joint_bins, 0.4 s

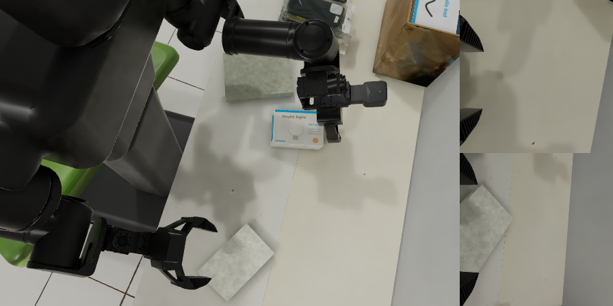R joints 57 -8 -3 -143 -4 27 6, 266 -229 124, 81 13 -58, 15 -99 -1, 94. L joints -15 2 -1 -96 66 77 69, 470 172 55, 37 7 -93, 20 -98 0, 68. Camera 297 -231 969, -8 27 -96, 96 28 0

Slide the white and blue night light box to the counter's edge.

128 128 128 128 128 128 128 255 129 145 104 147 121 94 105 185
